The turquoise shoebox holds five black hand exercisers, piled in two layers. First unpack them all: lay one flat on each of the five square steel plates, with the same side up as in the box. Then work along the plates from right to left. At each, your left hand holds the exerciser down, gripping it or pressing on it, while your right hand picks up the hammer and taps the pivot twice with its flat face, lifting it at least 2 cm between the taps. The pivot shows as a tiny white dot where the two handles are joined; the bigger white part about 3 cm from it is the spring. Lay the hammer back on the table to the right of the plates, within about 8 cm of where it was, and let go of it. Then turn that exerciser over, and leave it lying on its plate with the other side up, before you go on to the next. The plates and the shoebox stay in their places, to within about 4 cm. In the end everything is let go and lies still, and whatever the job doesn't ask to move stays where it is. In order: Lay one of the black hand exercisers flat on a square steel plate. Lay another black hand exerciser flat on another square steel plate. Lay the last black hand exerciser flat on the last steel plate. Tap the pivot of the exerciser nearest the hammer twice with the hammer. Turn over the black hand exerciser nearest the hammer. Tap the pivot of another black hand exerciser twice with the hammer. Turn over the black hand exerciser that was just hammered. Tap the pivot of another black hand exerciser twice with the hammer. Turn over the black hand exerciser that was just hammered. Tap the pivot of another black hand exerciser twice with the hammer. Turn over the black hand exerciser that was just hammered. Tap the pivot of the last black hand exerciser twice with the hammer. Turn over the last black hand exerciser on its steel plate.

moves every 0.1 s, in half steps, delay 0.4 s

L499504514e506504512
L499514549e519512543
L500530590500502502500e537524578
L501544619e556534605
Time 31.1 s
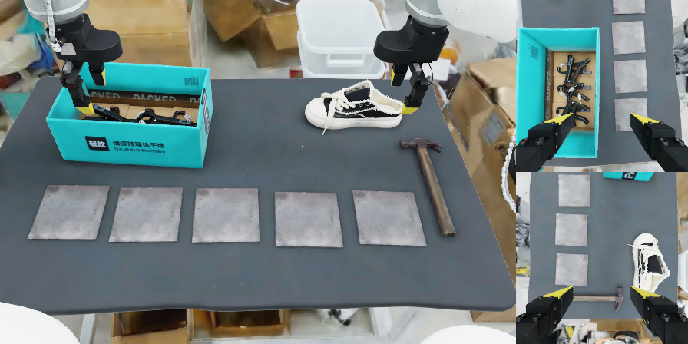C551 R580653426499600501497499600086e635585312 L417656425502600500496500400086e370563310

L509548623500502502500e567538610
L510544607499502504500e566536595
L510532574e548526567
L508516535e525512533
L502506511
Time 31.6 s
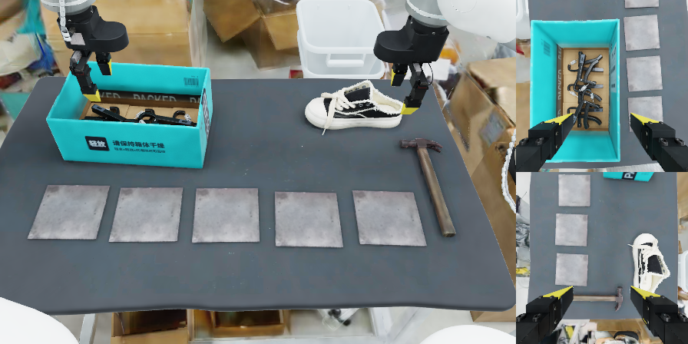C551 R580653426499600501497499600086e635585312 L416660439502600500495500400086e375566321

hold
hold
hold
hold
L493520505502506502500e500508502
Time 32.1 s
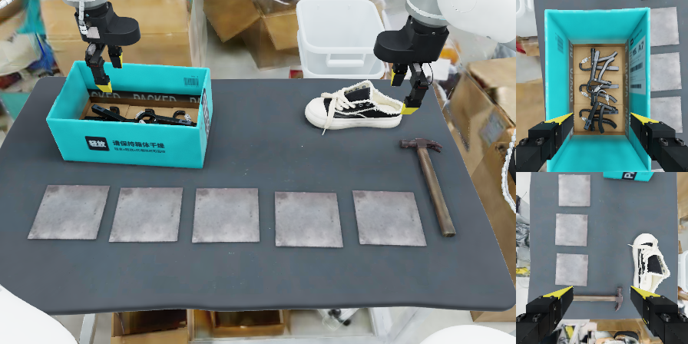C551 R580653426499600501497499600086e635585312 L418666454500600500494500400086e384571334

L476568513504522511500e498522508
L460620515506538520500e498540516
L459650509502548525500e502550519
L469644499500548525500e504546519
L484602496498534516500e505532515
L496550491496514507500e503514507
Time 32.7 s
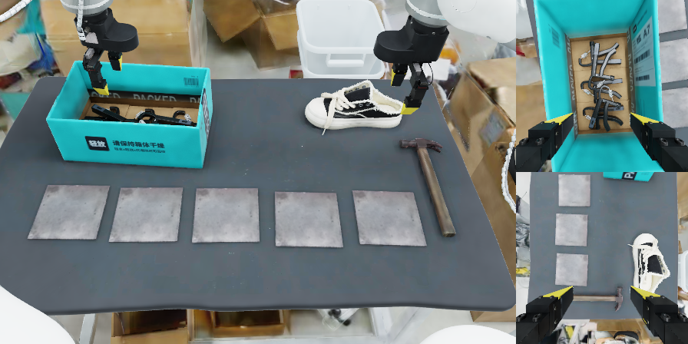C551 R580653426499600501497499600086e635585312 L416670456497600503487502401086e384573335

L497514497
hold
hold
hold
hold
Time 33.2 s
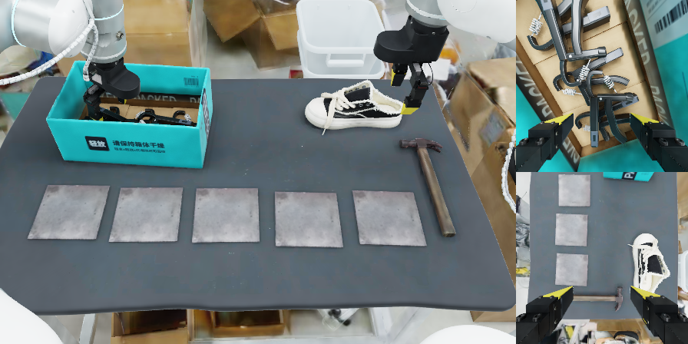C551 R580653426499600501497499600086e635585312 L409696458483598508456500410086e384581338

L500512500502500500476
L500524500502500502476
L500532498502500502486
L502534498
L500534498
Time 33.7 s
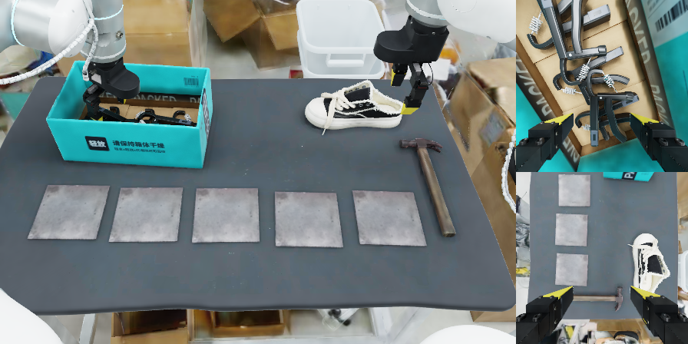C551 R580653426499600501497499600086e635585312 L409696458483598508456500410086e384581338

L497526497
L497516497
L498510500
L500506502500498500460
L500504502500498500460
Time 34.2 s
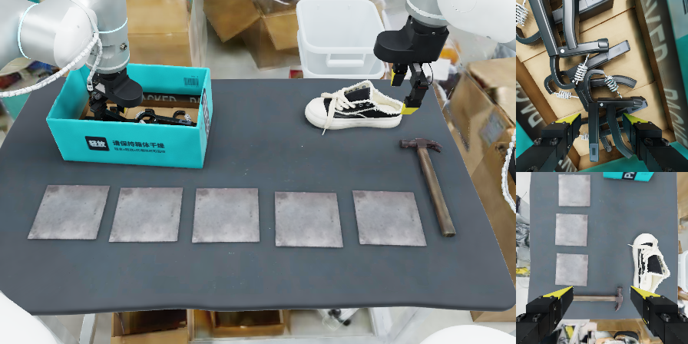C551 R580653426499600501497499600086e635585312 L409703459482598509456500410063e384585339

L500502500500500500460
L500500500500500500460
L500500500500500500460
L500500500500500500460
L500478500
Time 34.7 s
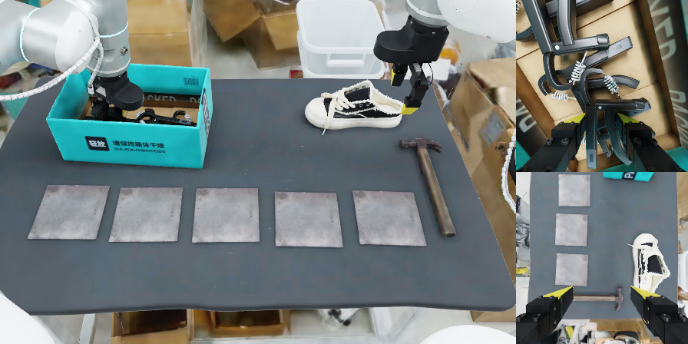C551 R580653426499600501497499600086e635585312 L409704459482598509456500410046e385586340

L500456500
L505418503
L509392506
L514378509
L517376508
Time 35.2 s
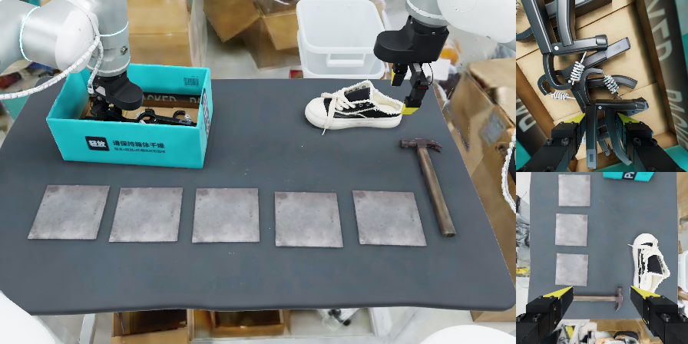C551 R580653426499600501497499600086e635585312 L409703458482598508456499410046e385584339

L512378492502494498490
L505380477502486498490
L495394452503478497490
L487406433503472497490
L476418417502470498490
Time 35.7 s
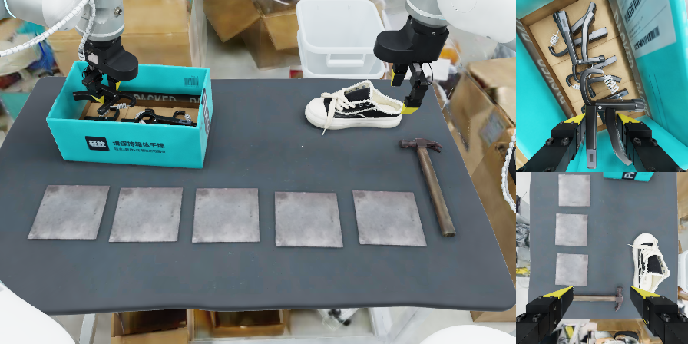C551 R580653426499600501497499600086e635585312 L410679457481598507457499410046e385572335

L475420414502468498490
L475422410500468498490
L475422410500468498490
L483448447502482498490
L490476481
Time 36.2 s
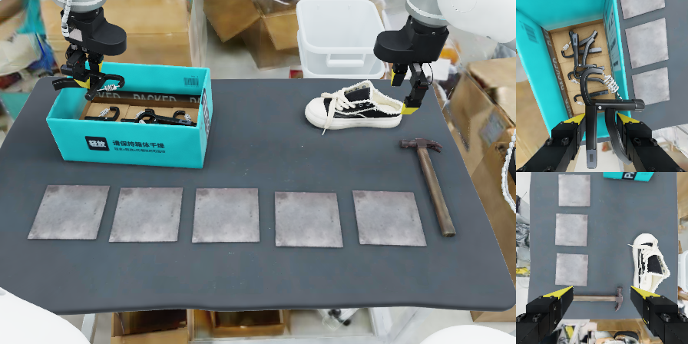C551 R580653426499600501497499600086e635585312 L408658443482598504480500402046e381559324

L499494496
hold
hold
hold
hold
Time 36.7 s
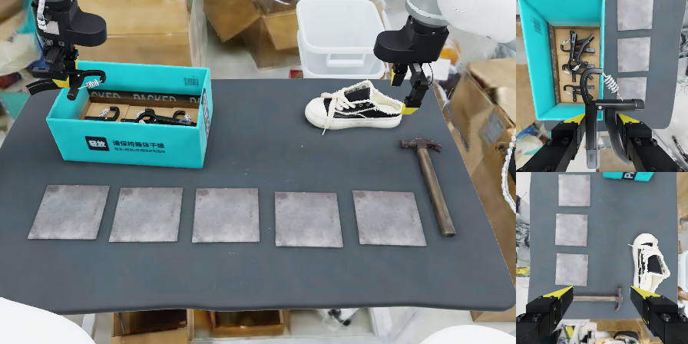C551 R580653426499600501497499600086e635585312 L405647429483599501497500400046e377552311

hold
L481530485500494502490e488510491
L446608442499480504490e453544465
L421704379497468505490e415588433
L445662393493480503490e439566445
L478680366492484498490e441574437
L507686364501478496490e438592428
L518680350491486494490e447588435
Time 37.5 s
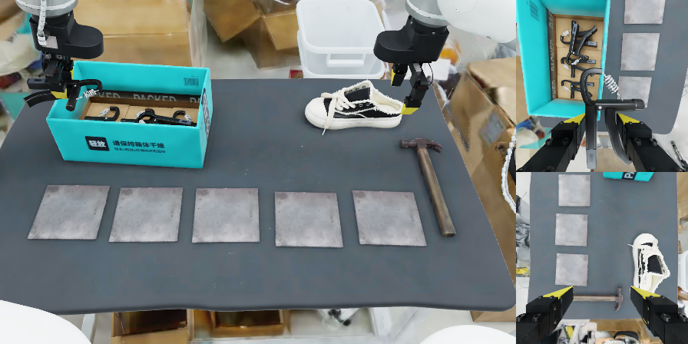C551 R580653426499600501497499600086e635585312 L401652428482598503504503400046e374554309

L519590410493496496490e477538466
L508522475
hold
hold
hold
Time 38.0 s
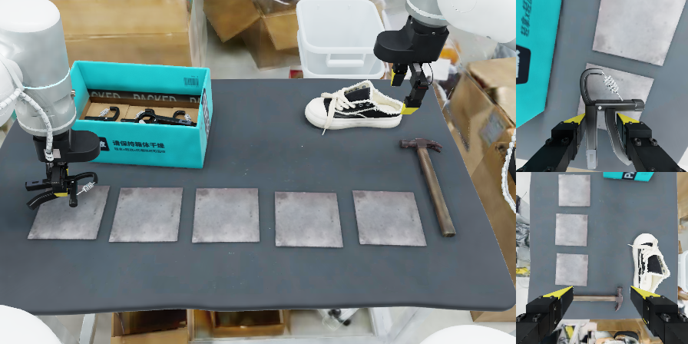C551 R580653426499600501497499600086e635585312 L395698397482598496524501403046e358576294

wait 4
L500512500
L498524502
L496532499
L496524499
L498522500
L502526502
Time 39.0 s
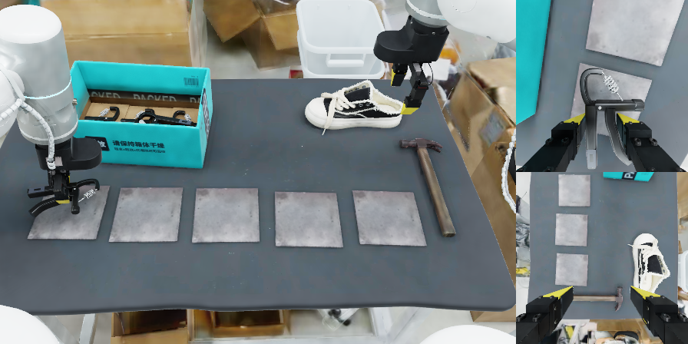C551 R580653426499600501497499600086e635585312 L396701395483598497524501403046e357577293

L502524500
L502518498
L502512500
L502508502500500500518
L502504502500500500518
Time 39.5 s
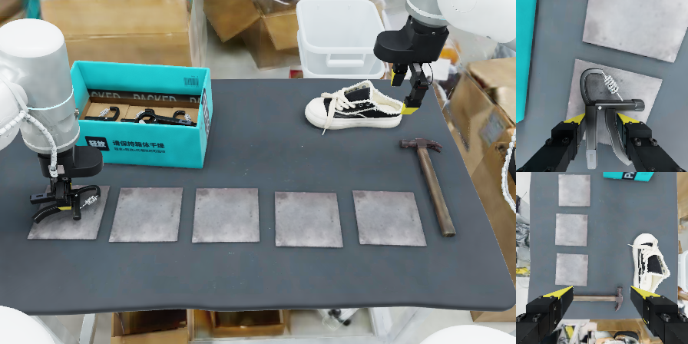C551 R580653426499600501497499600086e635585312 L395707395483598496524501403046e357580294

L502500502500500500514
hold
hold
hold
hold
